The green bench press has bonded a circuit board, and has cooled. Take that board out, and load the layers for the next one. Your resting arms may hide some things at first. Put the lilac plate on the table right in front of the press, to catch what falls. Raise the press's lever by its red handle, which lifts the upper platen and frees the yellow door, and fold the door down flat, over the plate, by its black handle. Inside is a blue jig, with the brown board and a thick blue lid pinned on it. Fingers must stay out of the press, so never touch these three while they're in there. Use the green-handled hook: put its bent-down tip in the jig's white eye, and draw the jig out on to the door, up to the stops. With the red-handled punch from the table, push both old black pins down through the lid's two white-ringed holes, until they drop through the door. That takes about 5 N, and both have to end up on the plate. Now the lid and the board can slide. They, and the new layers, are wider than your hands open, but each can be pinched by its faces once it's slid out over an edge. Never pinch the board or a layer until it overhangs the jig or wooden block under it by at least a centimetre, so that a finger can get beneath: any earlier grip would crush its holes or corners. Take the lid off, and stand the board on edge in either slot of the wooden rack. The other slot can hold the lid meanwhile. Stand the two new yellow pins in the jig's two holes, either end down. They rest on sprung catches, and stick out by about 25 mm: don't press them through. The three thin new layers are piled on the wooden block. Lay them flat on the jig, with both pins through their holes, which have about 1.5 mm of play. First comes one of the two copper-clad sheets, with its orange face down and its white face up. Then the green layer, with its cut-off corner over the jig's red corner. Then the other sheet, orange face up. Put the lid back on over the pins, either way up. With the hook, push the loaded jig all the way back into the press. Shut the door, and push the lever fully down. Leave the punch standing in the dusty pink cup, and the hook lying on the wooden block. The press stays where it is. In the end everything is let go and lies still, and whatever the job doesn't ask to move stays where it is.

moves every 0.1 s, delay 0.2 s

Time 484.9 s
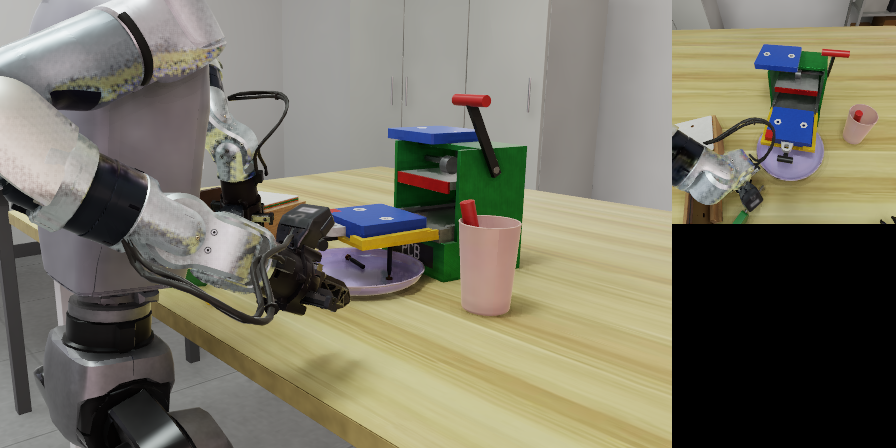C513 R499553414552547571419500559021e443506360 L465565491503596529599502485025e444487496

R493503495498500502500
R493503496
R495502497
R497501499
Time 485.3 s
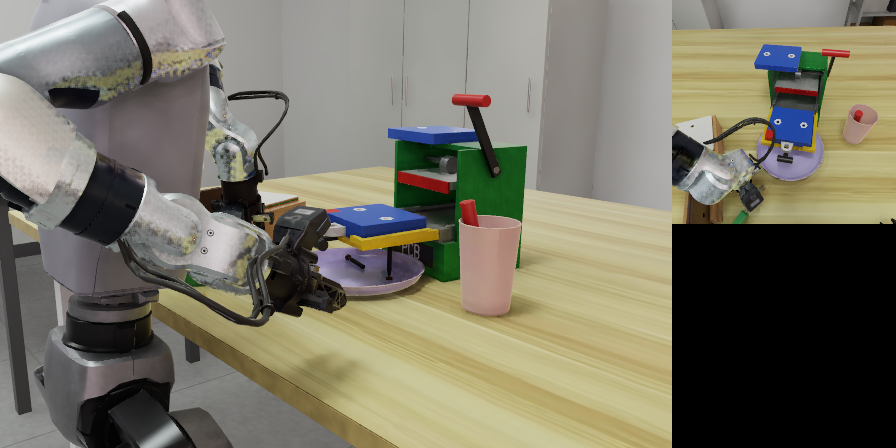C513 R498554413551549571419500558021e442506360 L465565491503596529599502485025e444487496

R498501499
hold
hold
hold
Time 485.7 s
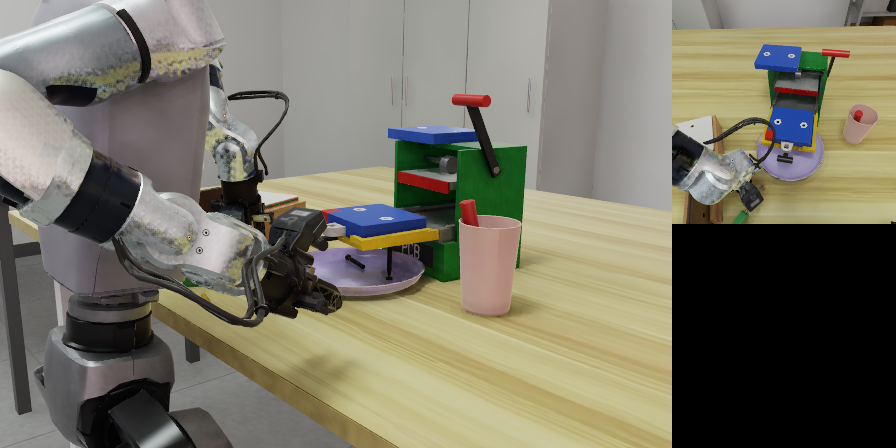C513 R497554413550549571419500558021e442505360 L465565491503596529599502485025e444487496

L500502502500503500500
L501504504501507500500
L499505505501507500500
L499506507501506500500
L499507506501507501500
L498506506501505501500
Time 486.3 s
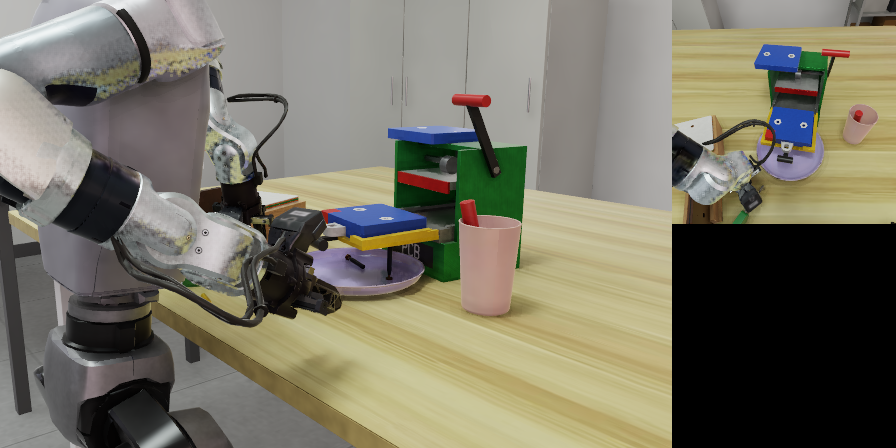C513 R496554413550550571419500558021e442505360 L466566491506596529598500478025e444487496

L497506505501503501500
L497507503
L497509503e494510502
L497509502e494511502
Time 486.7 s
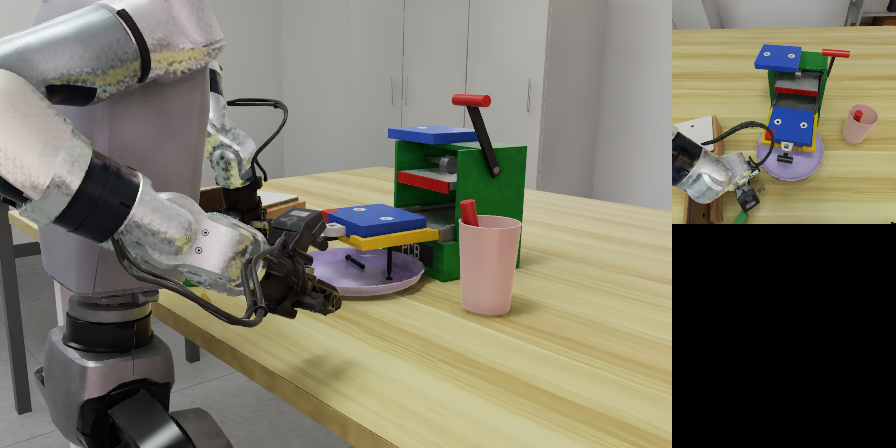C513 R496554413550550571419500558021e442505360 L466568492508595529596500472025e444488496

L500500500
L500500500
L498501499
hold
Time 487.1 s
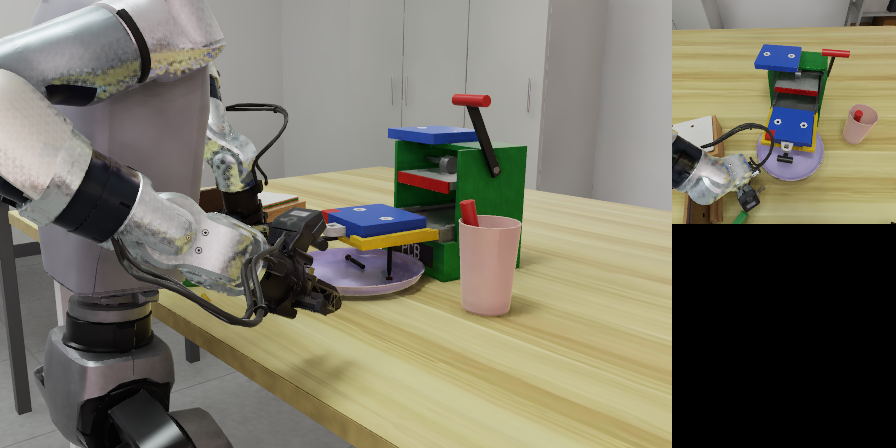C513 R496554413550550571419500558021e442505360 L466569492508595529596500472026e443490496

L498501501
L498500501
L498500501500499500474
L498500501500499500474
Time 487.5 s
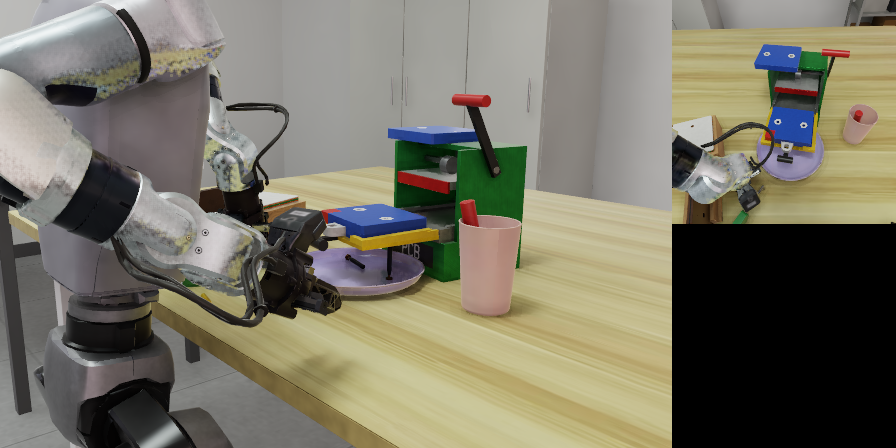C513 R496554413550550571419500558021e442505360 L467569492508595529596500472026e443490496

L499500501500500500488
L499500500500500500493
L499500500500500500493
L499500500500500500493
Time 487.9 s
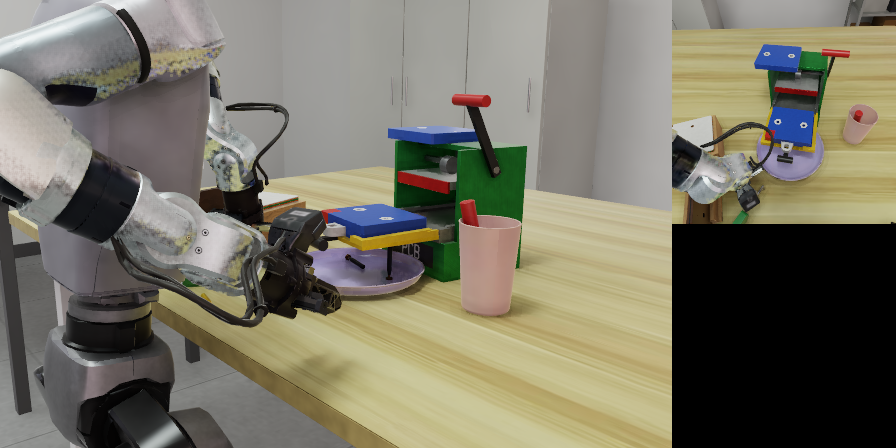C513 R496554413550549571419500558021e442505360 L466569492508595529596501472007e443489496

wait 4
L503485501499499498493
L507469501498497496493
L516463500496493491493
L523467497493491487493
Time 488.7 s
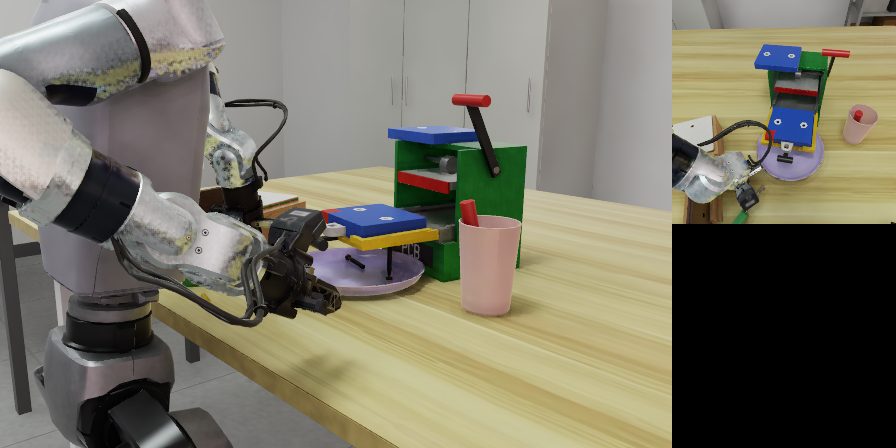C513 R496554413550549571419500558021e442505360 L467566493510595530596499473007e441488497

L528469499492489484493
L532467500491489483493
L534467500491489482493
L535466500492489482493
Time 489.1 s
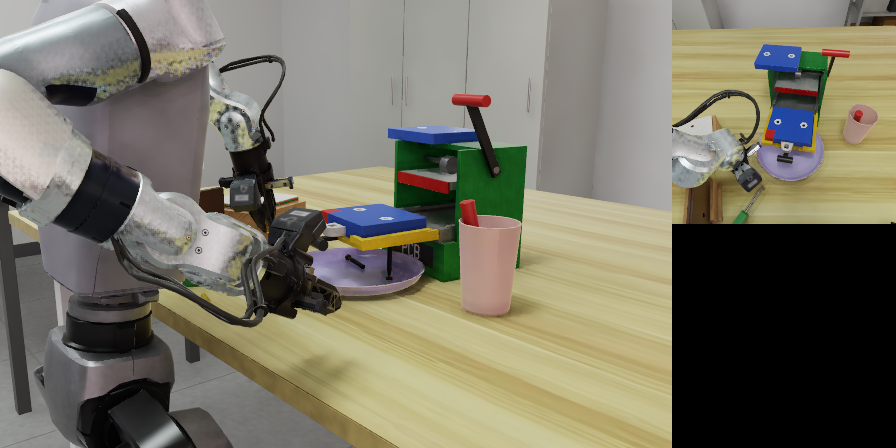C513 R496554413550549571419500558021e442505360 L474554495520594526598483486007e436481498

L534467501492488482493
L533467503491488482493
L531469503489488483493
L529472501487488484493
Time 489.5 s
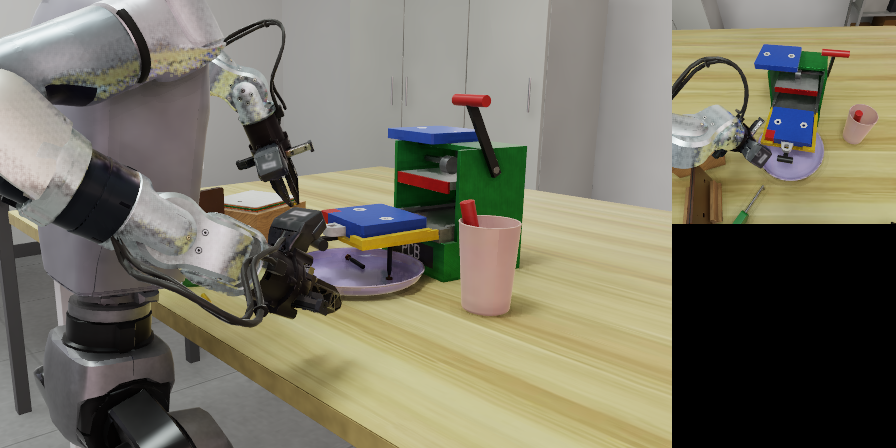C513 R496554413550549571419500558021e442505360 L484544495535591520593464501007e432478499

L526477500485489485493
L524479500484489485493
L521483499483490486493
L519485498482491487493
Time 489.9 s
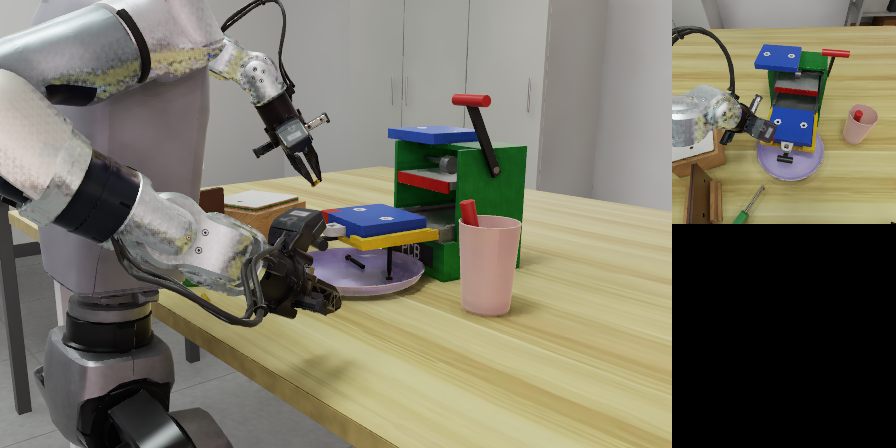C513 R496554413550549571419500558021e442505360 L492536496548587513584451521007e430478499

L516488497481492488493
L515489497480492489493
L514490497480493489493
L514490497480493489493
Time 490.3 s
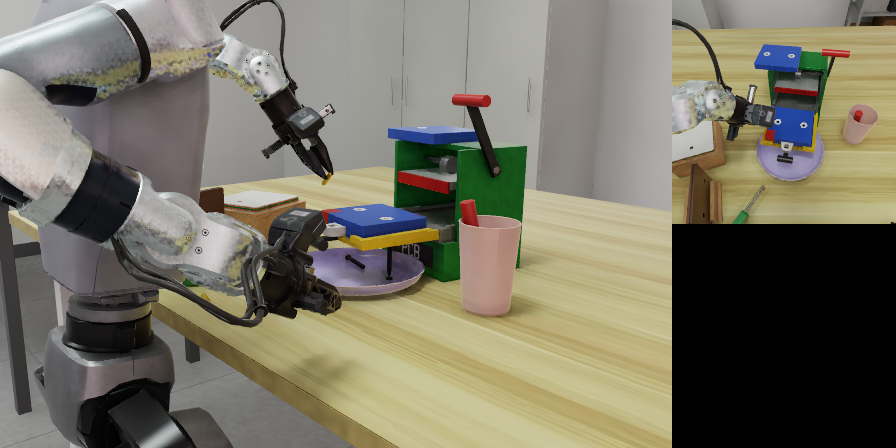C513 R496554413550549571419500558021e442505360 L496534495556583501575448542007e428481499

L513490497480493489493
L513490497480493489493
L513490498480493489493e495515501
L514489499479492489493e496516500
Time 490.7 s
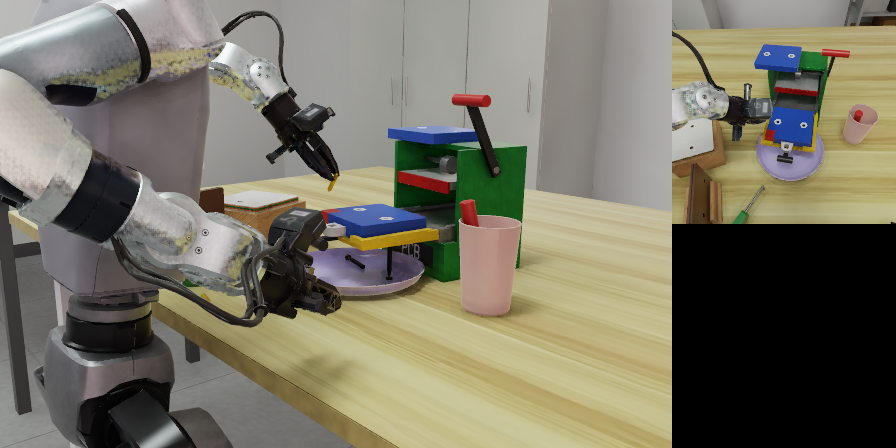C513 R496554413550549571419500558021e442505360 L498535494564576488566454560007e426485500

L515487499480493488493
L516485498480493488493
L514487498480493488493
L514487498479492488493
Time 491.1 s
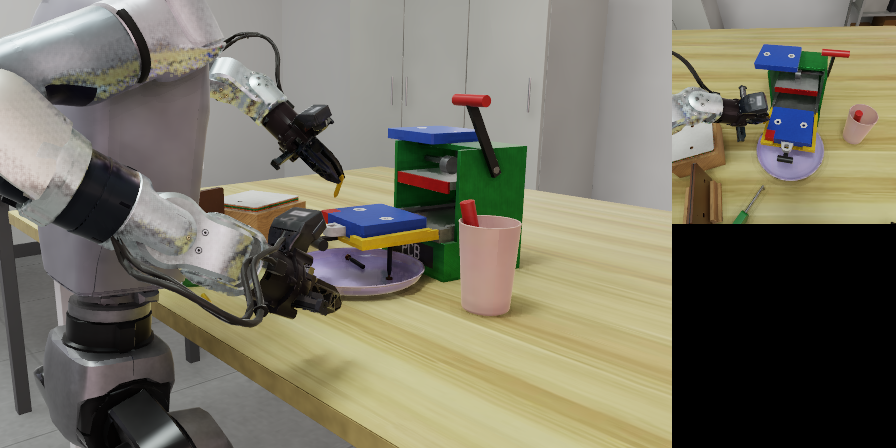C513 R496554413550549571419500558021e442505360 L500535494572566477556466575007e424490500

L513487499479492488493
L513487499479492488493
L513487500480492488493
L513486500480493488493
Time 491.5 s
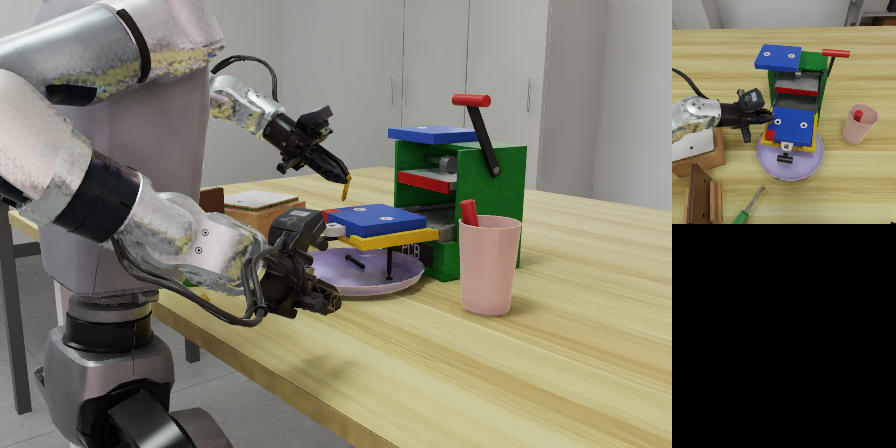C513 R496554413550549571419500558021e442505360 L503535492580552469546481587007e424495499

L511490502485494491493
L508493503491496493493
L506496503495497494493
L506498502495498495493
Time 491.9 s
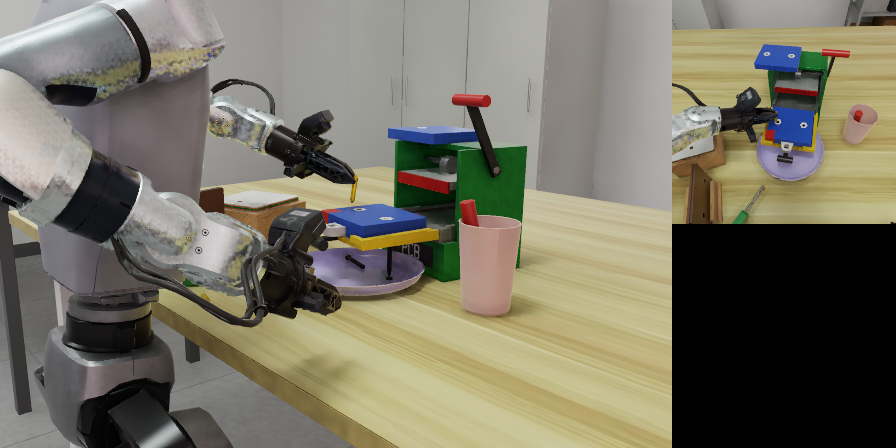C513 R496554413550549571419500558021e442505360 L505535492586539467538496593007e424500498

L506498502495498495493
L506498503496498495493
L505495503497498496493
L504494503498498497493
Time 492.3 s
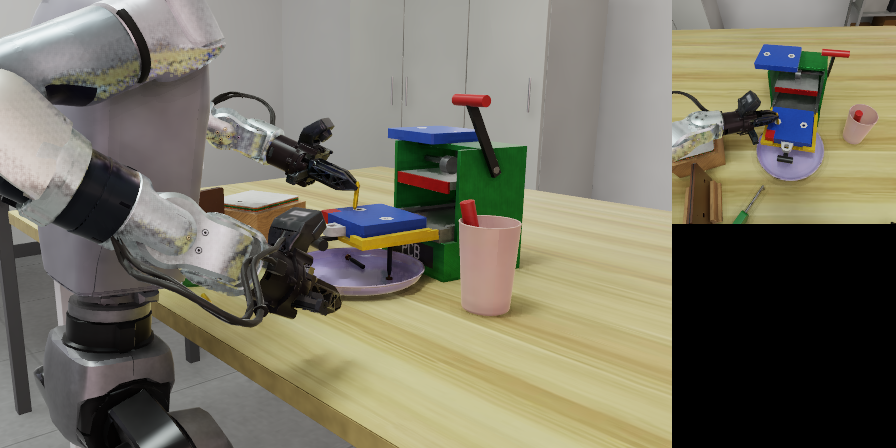C513 R496554413550549571419500558021e442505360 L506538492587535466536499593007e425503498

L502494503499498498493
L502494503
L502494502
L503494502
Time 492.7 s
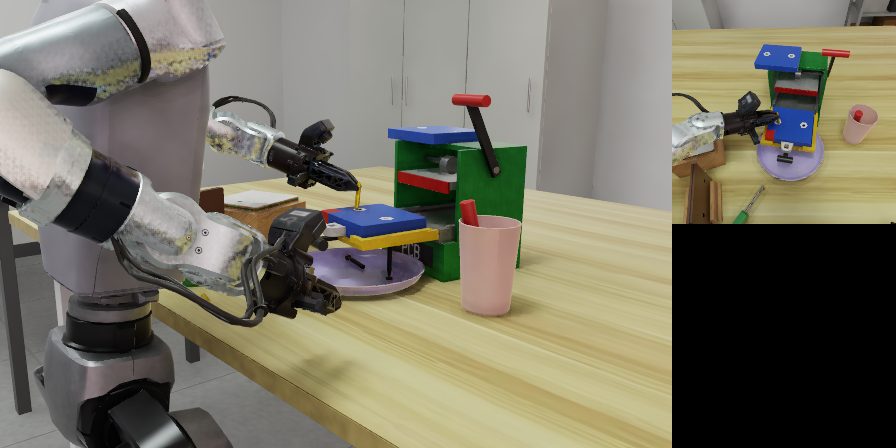C513 R496554413550549571419500558021e442505360 L507538492588534467536500593007e425504497

L503494502
L502496502
L501498501
hold
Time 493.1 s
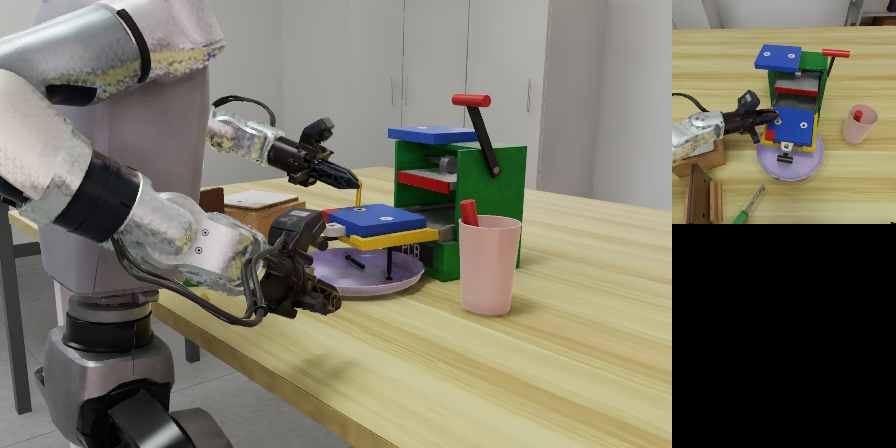C513 R496554413550549571419500558021e442505360 L507537492589533467535500594007e425504497

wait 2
L500501500
L500503499500500499493
L500505499
L500506499
